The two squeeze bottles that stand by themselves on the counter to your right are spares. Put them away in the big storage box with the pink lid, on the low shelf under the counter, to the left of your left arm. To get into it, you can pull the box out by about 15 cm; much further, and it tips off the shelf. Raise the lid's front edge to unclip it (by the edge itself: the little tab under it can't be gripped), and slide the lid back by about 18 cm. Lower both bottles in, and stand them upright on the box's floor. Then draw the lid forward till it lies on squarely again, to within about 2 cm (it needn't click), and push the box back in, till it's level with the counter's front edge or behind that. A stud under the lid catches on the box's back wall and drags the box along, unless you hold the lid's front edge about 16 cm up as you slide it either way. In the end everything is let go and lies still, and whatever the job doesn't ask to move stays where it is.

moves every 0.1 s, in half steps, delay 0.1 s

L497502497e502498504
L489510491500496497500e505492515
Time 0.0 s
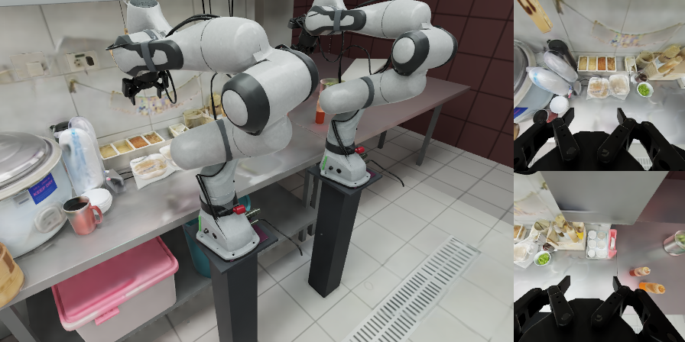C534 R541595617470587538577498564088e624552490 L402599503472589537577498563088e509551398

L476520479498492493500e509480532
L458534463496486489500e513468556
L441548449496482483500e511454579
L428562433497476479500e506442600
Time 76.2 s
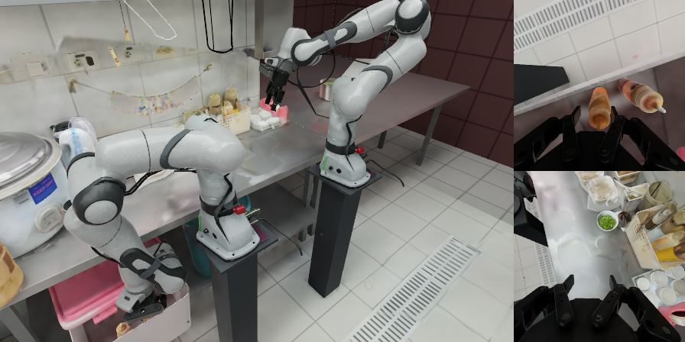C534 R512639590468594489467500594077e638542552 L400780414498600506406500465066e400613400

L500416500
L500378500
L500354500
L500340503
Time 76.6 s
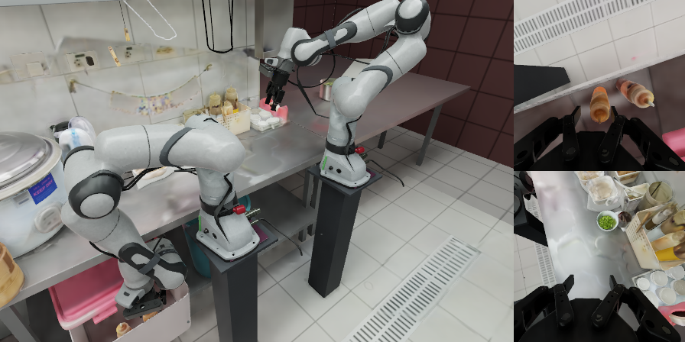C534 R512639590468594489467500594077e638542552 L400770413497600505406499465066e400604400

L503336505
L506336508505500497500
L509340511507500495500
L509340511507500495500
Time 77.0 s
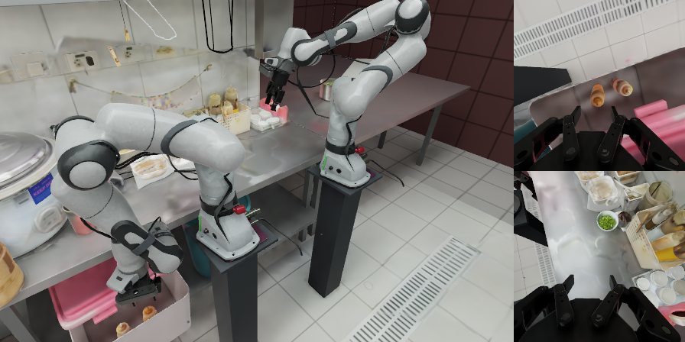C534 R512639590468594489467500594077e638542552 L399752412496600503407497465066e402586401

L511342509507500495500
L511380509507500495500
L511420509507500495500
L509456508507500495500
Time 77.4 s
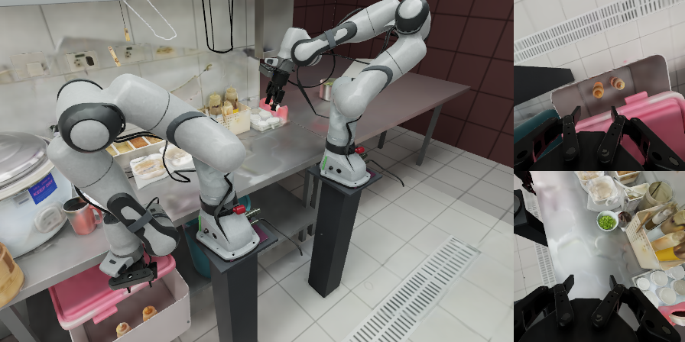C534 R512639590468594489467500594077e638542552 L400732412496600504407498464066e409566405

L506480508507500495500
L503492508507500498500
L498494506
L496496502
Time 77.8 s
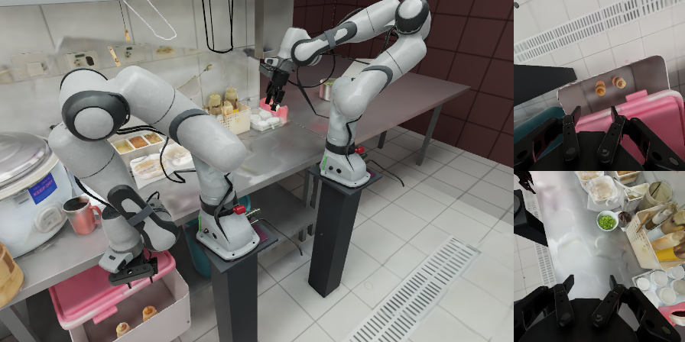C534 R512639590468594489467500594077e638542552 L401730413498600506407500463066e411561405

L497496500
L497496497
hold
hold
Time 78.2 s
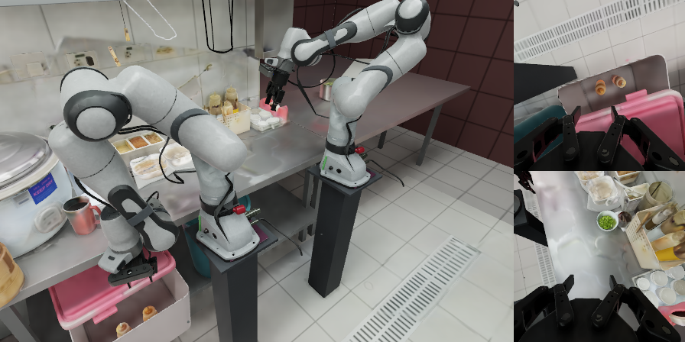C534 R512639590468594489467500594077e638542552 L400729413498600507407500464066e413561405

hold
hold
hold
L505504497500498497500e497502500
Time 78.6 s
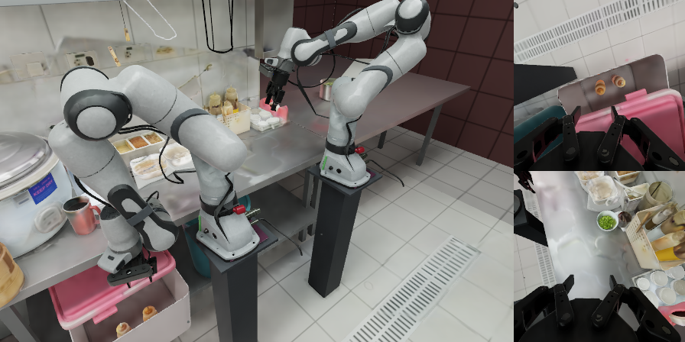C534 R512639590468594489467500594077e638542552 L401729413498600507407500464066e413561404

L518514489502488491500e498508493
L535528478506474484500e502514483
L554542468509456474500e503524469
L567554463515438468500e507536456
L574564469520424462500e509548444
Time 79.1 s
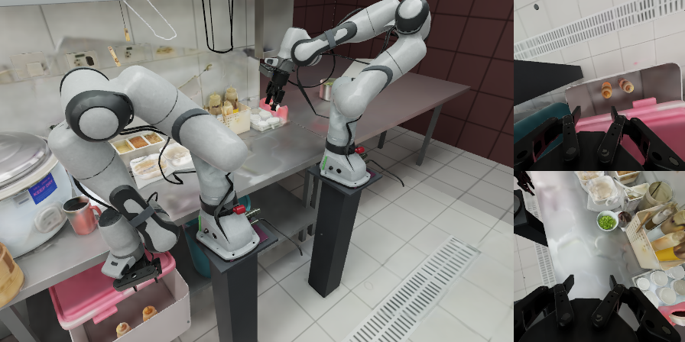C534 R512639590468594489467500594077e638542552 L407731411506599511412510453066e414561402

L572572491530412460500e511562433
L560574510537402460500e513574424
L540572527544392464500e516584421
L507566543549386468500e520588419
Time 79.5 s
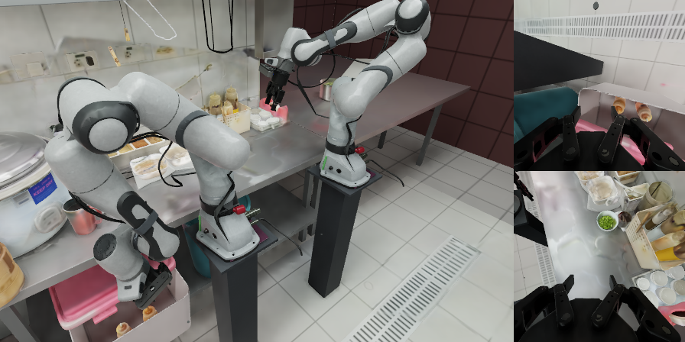C534 R512639590468594489467500594077e638542552 L421737412517592536450539423066e419566393

L469556548553384475500e527592420
L432546542557384483500e531594421
L401538526556386490500e534592427
L381530503554392499500e536590434
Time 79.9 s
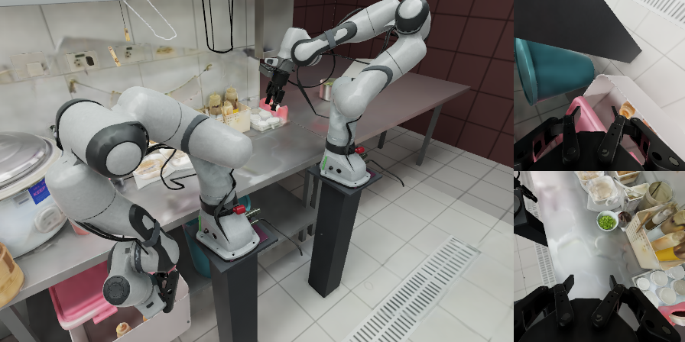C534 R512639590468594489467500594077e638542552 L414739420494575566500566425066e425573383

L374522478550400503500e535588441
L378518461544410507500e533582449
L393518450537424506500e528574458
L417520449530440505500e520566467
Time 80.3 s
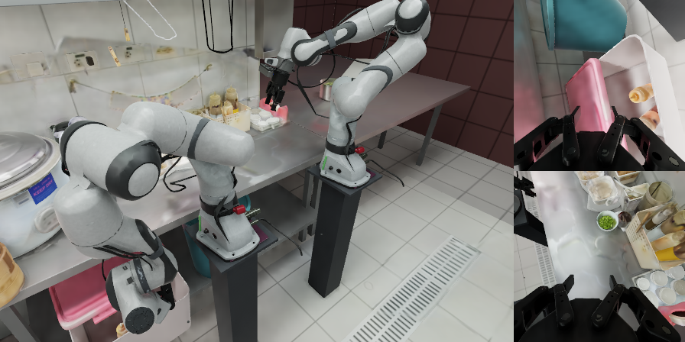C534 R512639590468594489467500594077e638542552 L394736416457556570525583449066e431580376

L448526463520458501500e511556478
L476534479514474496500e502546486
L495538493508486494500
L504538501505492491500
